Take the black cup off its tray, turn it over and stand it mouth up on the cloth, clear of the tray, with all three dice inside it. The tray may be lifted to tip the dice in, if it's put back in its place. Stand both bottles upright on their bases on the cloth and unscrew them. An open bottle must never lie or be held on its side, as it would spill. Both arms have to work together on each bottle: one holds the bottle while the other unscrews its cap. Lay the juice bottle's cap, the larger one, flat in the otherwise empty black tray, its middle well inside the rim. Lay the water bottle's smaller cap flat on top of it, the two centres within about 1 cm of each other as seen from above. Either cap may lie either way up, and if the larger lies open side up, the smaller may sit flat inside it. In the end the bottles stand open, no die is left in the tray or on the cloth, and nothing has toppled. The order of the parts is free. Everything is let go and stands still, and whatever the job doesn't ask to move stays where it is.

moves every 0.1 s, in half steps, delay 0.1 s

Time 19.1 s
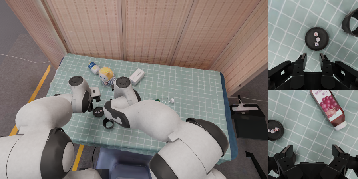C561 R484731349491599509596507528085e538604259 L434737344500600500534500406029e438598256

R518498529502490502500 L512516495500490500500
R522496539504484504500 L512522495500482500500
R545494556506484504500 L518530495500482500500
R532494536504490504500 L514522497500488500500
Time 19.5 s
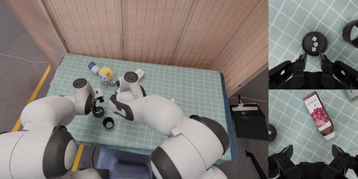C561 R491730358488599511592507538085e539605262 L438741343500600499545499410029e438599259

R511498521502492502500 L504520500500492500500
R509498522502492502500 L500522500
R524498531502494502500 L502526500500496500500
R521498523502494502500 L502520500
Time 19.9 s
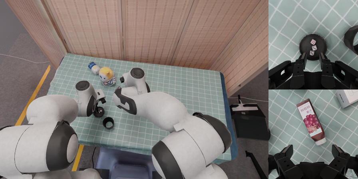C561 R496729364486598512590507543085e541605264 L439746343500600499549499413029e439600263

R507498512 L502512500502496500500
R505500510502496500500 L502512500
R509500514 L500514500
R511500513500496500500 L500512500500498500500
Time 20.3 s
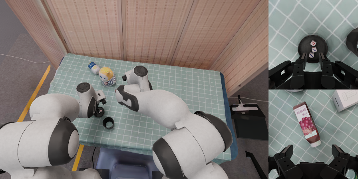C561 R498728367485598513589507546085e541606266 L439749342500600500551500414029e438601266

R507498512 L500510502
R505498510500498502500 L502510502500498500500
R502500506 L500508502
hold
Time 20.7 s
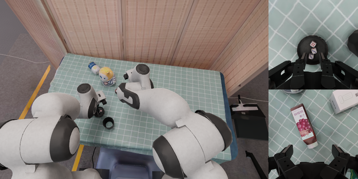C561 R500728370485598513588507547085e542606267 L439751342500600500553500415029e438602268

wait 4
L500506500
L500514500
L500514502
L500514502
